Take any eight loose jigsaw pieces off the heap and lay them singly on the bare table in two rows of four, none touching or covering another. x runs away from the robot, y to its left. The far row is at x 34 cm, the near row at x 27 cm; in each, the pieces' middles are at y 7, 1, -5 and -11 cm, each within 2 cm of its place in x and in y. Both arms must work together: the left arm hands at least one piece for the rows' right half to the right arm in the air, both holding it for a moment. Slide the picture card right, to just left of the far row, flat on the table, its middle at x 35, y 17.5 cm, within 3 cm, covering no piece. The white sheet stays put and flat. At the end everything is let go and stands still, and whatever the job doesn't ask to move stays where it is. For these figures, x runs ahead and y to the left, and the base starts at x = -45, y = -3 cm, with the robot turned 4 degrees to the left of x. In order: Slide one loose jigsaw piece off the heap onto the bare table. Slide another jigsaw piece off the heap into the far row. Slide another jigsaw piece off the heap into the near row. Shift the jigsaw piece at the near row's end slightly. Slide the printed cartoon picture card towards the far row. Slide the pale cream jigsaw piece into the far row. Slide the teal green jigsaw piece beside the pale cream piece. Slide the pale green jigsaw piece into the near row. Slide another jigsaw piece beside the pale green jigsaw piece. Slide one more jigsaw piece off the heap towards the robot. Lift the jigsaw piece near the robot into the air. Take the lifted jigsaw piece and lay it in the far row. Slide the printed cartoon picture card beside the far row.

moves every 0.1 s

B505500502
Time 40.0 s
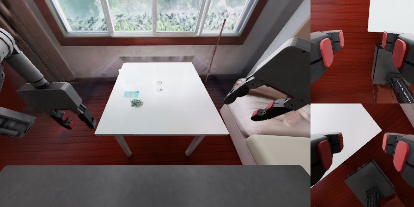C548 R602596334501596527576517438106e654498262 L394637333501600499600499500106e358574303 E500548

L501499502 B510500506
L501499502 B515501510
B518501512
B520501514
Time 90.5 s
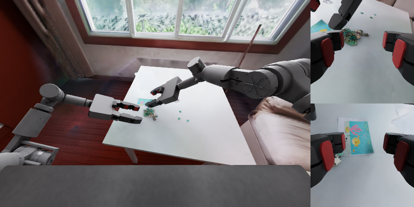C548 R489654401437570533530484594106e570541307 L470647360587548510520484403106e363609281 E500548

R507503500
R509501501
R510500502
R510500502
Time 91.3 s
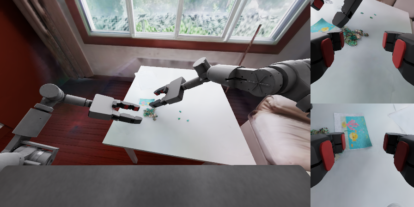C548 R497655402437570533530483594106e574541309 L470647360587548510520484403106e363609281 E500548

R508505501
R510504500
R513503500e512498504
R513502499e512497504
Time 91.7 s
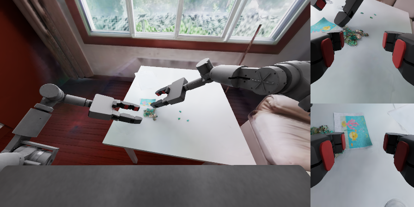C548 R500656402436570533531485594106e577541310 L470647360587548510520484403106e363609281 E500548

R513502499
R508501500
R503501500
hold
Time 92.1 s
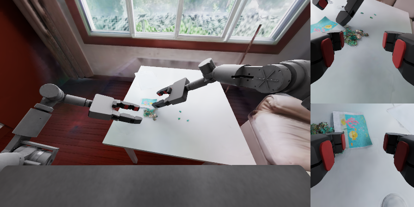C548 R502656402436570533531485594106e579540310 L470647360587548510520484403106e363608281 E500548

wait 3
R499499500
R497496499
R497495499501499499500
R498494501
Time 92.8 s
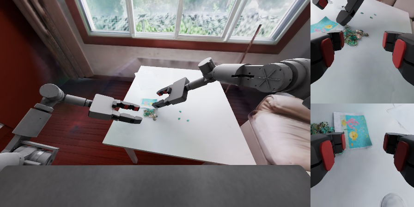C548 R502655401437570533530484594106e578538310 L470647360587548510520484403106e363608281 E500548

R499490500501499500500
R502485499
R508488497
R514493495
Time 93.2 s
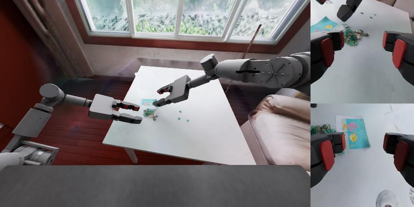C548 R504651400437570533529482594106e580534309 L470647360587548510520484403106e363608281 E500548

R525496490
R533497485
R534497485
R533497486
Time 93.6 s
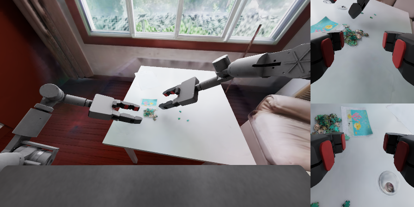C548 R517651394437571532529483594106e587527308 L470647360587548510520484403106e363608281 E500548

R523497490
R515498495
R506499498
hold
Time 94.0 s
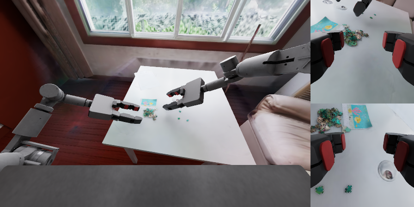C548 R523650392437570533529483594106e592524308 L470647360587548510520484403106e363608281 E500548

hold
hold
R495500501
R490501503
R478503505
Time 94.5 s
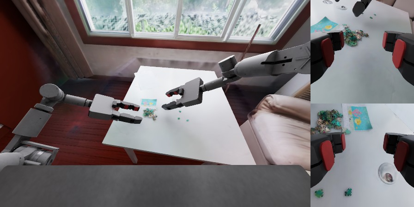C548 R520650393437570533529482594106e590525308 L470647360587548510520484403106e363608281 E500548

R468505507
R467505507
R470504506
R481506504
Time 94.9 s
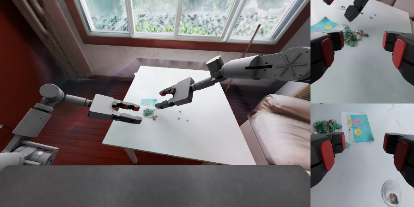C548 R506651396436570533529483594106e582529308 L469647360587548510520484403106e363608281 E500548

R490508501
R498508500
R501508500
R503507500
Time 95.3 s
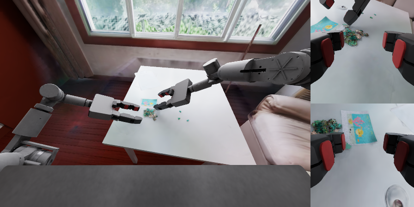C548 R505655395436570532529483594106e581532309 L470647360587548510520484403106e363608281 E500548

R504506500
R508504501
R511503500
R514502501
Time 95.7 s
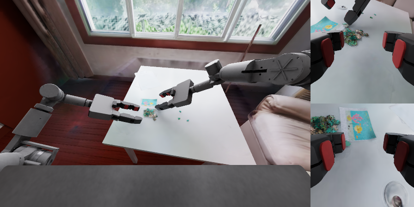C548 R508656396436570533529483594106e583533309 L470647360587548510520484403106e363608281 E500548

R515500501
R516500501
R516501500
R516501500
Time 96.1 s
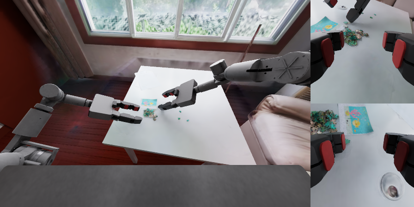C548 R515656396436570533530483594106e587532310 L470647360587548510520484403106e363608281 E500548

R516501501
R516501501
R516501501
R514501501
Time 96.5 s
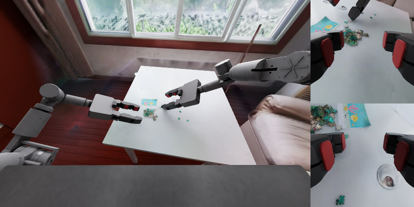C548 R521656397436570533530483594106e591532310 L470647360587548510520484403106e363608281 E500548

R512501500
R507500500
R503500500
hold
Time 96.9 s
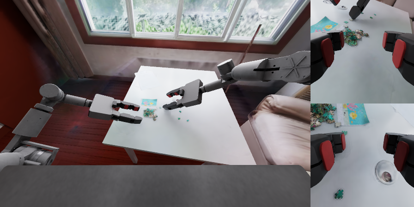C548 R523656397436570533530483594106e592532310 L470647360587548510520484403106e363608281 E500548

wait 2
R499495500
R498490500
R495490502
R491490504499500500500
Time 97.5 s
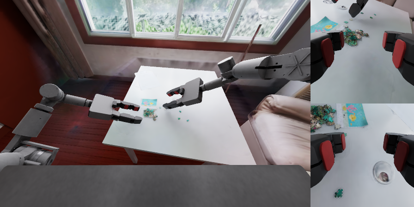C548 R523653397437570533529483594106e591531310 L470647360587548510520484403106e363608281 E500548

R482495506
R474499509
R474502508
R478502507
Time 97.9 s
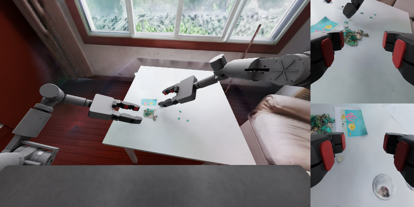C548 R513652401437570532529483594106e585534310 L470647360587548510520484403106e363608281 E500548

R487504504
R494507502
R499508500
R501509498
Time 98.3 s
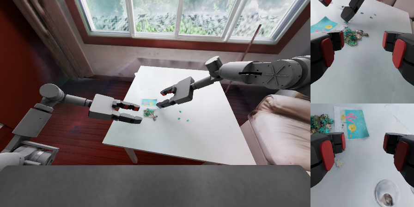C548 R510655401436571532529484594106e583537310 L470647360587548510520484403106e363608281 E500548

R502506496
R504504494
R506502489
R508501486
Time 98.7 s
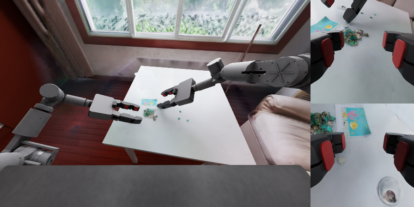C548 R512656398436570532529484594106e585534310 L470647360587548510520484403106e363608281 E500548

R509500484
R510500483
R511500484
R512500485
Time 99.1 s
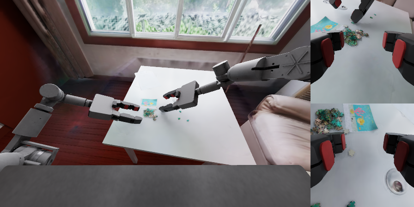C548 R516656391436570532529484594106e589529309 L470647360587548510520484403106e363608281 E500548

R513500489
R514500492e504494498
R515500497e504497499
R516500501
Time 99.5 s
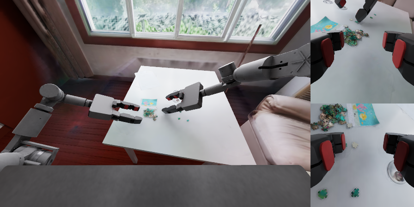C548 R522656388436570532529484594106e591527309 L470647360587548510520484403106e363608281 E500548

R517500504
R518500506
R518501507
R518501508
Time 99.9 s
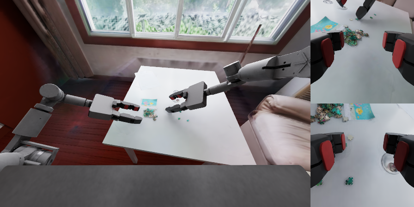C548 R529656390436570532529484594106e595528309 L470647360587548510520484403106e363608281 E500548

R518501508
R517501508
R514501506
R511501505
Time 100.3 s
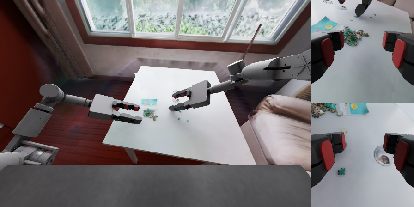C548 R535656394436570532529484594106e598530310 L470647360587548510520484403106e363608281 E500548

R506497503
R501493501
R496487500
R492482500
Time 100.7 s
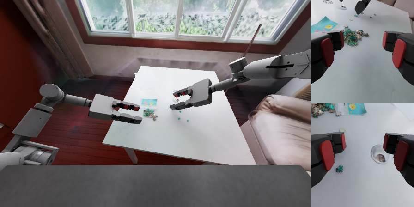C548 R536653395437571532529483594106e598529310 L470647360587548510520484403106e363608281 E500548

R486485498
R481490496
R475495493
R470500491
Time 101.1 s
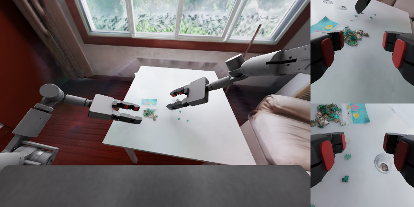C548 R528650392437571532529483594106e593524308 L470647360587548510520484403106e363608281 E500548

R476500493e481496496
R484500495e485498497
R493500498
R498500500
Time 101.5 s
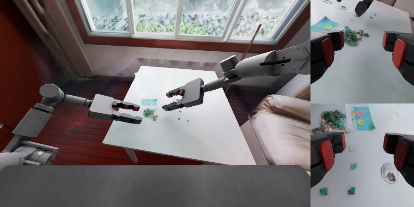C548 R521649390437571531529484594106e588523307 L470647360587548510520484403106e363608281 E500548

hold
hold
R495500502
R490501504
R478502509
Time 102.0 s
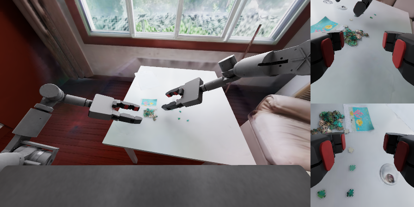C548 R520650391437571532529483594106e587524307 L470647360587548510520484403106e363608281 E500548

R467504512499501500500
R466504512
R469505510
R479506506
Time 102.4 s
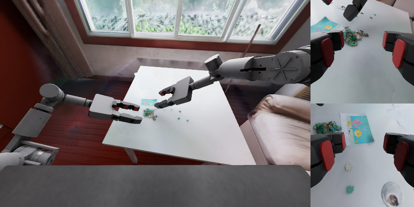C548 R506651396437570532530484594106e579531307 L469647360587548510520484403106e363608281 E500548

R489507503
R496508501
R500509500
R502508499
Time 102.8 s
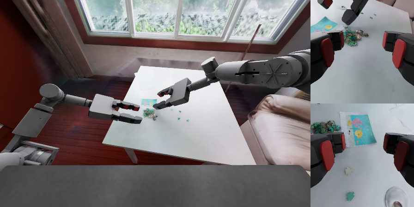C548 R504654396437571532530484594106e578534308 L470647360587548510520484403106e363608281 E500548

R502507499
R506504498
R508503496
R511502496
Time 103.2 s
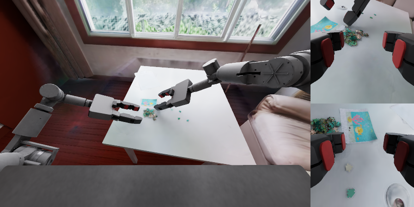C548 R506656396437571532530484594106e579534308 L470647360587548510520484403106e363608281 E500548

R512501496
R511500496
R510500496
R505500498
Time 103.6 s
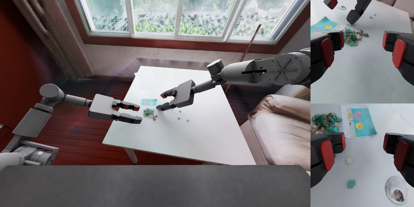C548 R511656394437570532530484594106e582532309 L470647360587548510520484403106e363608281 E500548

hold
hold
hold
R503500498501500501500
R505500496
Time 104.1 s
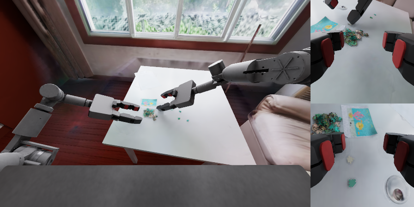C548 R511656394436570532530484594106e583531309 L469647360587548510520484403106e363608281 E500548

R511500492
R516500489
R518500487
R518500487
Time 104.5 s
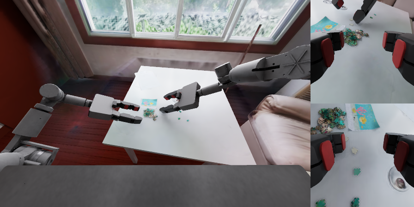C548 R518656389436570532530484594106e587527308 L470647360587548510520484403106e363608281 E500548

R518499487
R518500487
R518499488
R518500487
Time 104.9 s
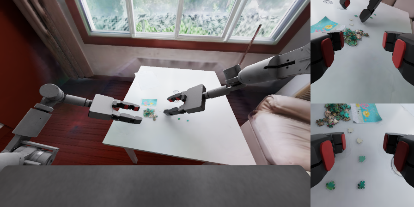C548 R525656383436570532530484594106e593523307 L470647360587548510520484403106e363608281 E500548

R519500487
R519499487
R517499489e507493497
R515500490e506494497
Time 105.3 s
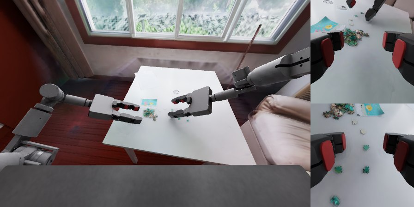C548 R532656378436570532530484594106e597521306 L470647360587548510520484403106e363608281 E500548

R509499493
R505497497
R500491499
R497485500
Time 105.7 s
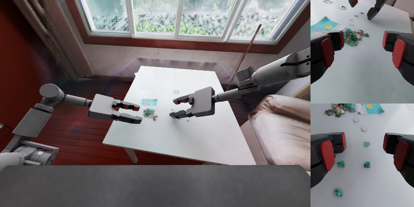C548 R535654377436570533530483594106e598518305 L470647360587548510520484403106e363608281 E500548

R491484497
R486485493
R479491489
R475496487
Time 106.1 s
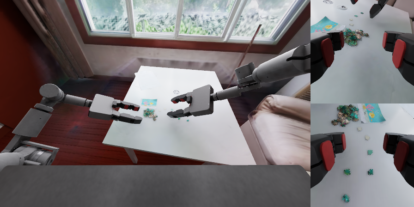C548 R528649373436570533530484594106e595513302 L470647360587548510520484403106e363608281 E500548

R480498489
R486500492
R493500497
hold
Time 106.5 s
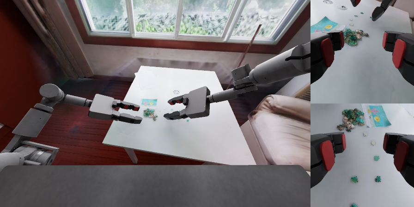C548 R523650370436570532530484594106e592512301 L470647360587548510520484403106e363608281 E500548

hold
hold
R495500501
R490501502
R477502504
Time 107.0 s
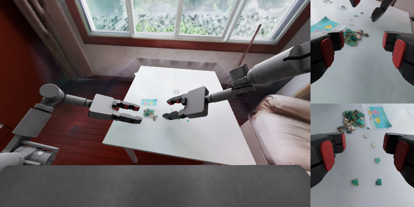C548 R520650371437570533530484594106e590512301 L470647360587548510520484403106e363608281 E500548

R467504506499500499500
R461505506
R461505506
R472505504
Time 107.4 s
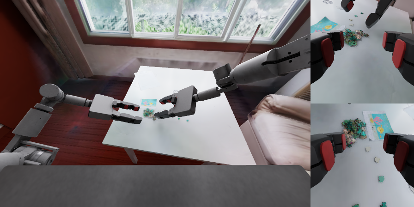C548 R505651373437571532530484594106e580515301 L469647360587548510520484403106e363608281 E500548

R482505502
R492507501
R498509500
R501509500
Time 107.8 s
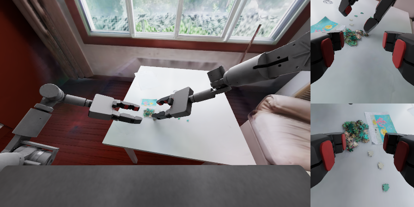C548 R502654373437571532530484594106e578518302 L470647360587548510520484403106e363608281 E500548

R501507500
R505505499
R509503498
R514501498
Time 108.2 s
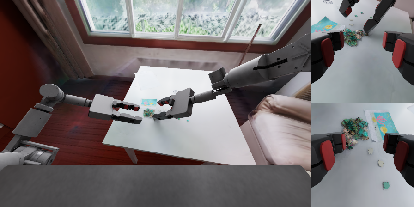C548 R504656373437570532530484594106e580519303 L469647360587548510520484403106e363608281 E500548

R517501497e517497503
R520501499e518498503
R522501502
R522500504
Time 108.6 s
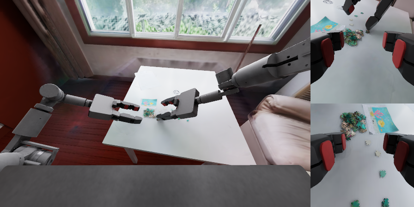C548 R512656373436570532530485594106e586518304 L470647360587548510520484403106e363608281 E500548

R523500505
R523501505
R523501505
R522500505
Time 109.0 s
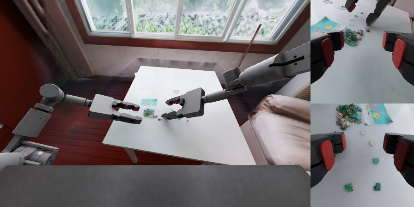C548 R521656375437571532530485594106e591519305 L470647360587548510520484403106e363608281 E500548

R522500505
R522501505
R522500505
R519500504
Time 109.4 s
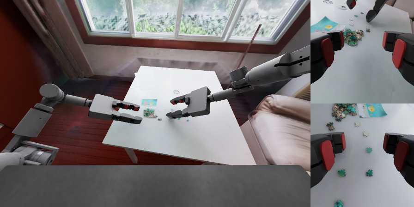C548 R530656377437571532530485594106e596520306 L470647360587548510520484403106e363608281 E500548

R514501503
R507497502
R501493501
R497488502
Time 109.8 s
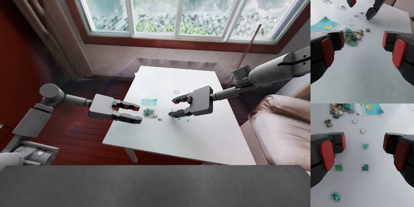C548 R533655378437571532530484594106e597520306 L470647360587548510520484403106e363608281 E500548

R494484503
R489486508
R486489513e482501499
R487495513e483505501
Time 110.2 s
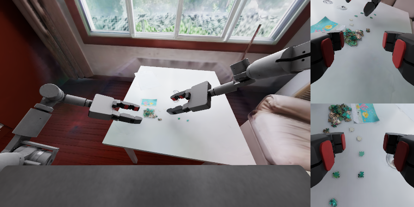C548 R529649382437571532530484594106e593517304 L470647360587548510520484403106e363608281 E500548

R489499510
R495500505
R498500501
hold
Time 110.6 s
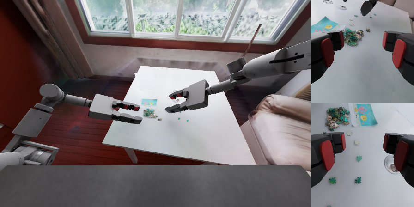C548 R526649384437571532530484594106e590519305 L470647360587548510520484403106e363608281 E500548

hold
R496501502
R492502505
R481504511
R472505516
